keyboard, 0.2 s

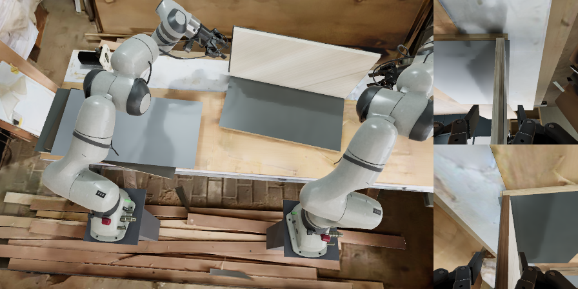R 706 1083 745, -66 71 24, -32 2 -95, 53. L 56 1087 897, 77 61 -16, 22 -2 98, 53. Camera 1274, 1 93 37, 100 -2 0

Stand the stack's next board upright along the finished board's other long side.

R> d7 r2 s22 k1 e2 x1 L> a29 r2 w5
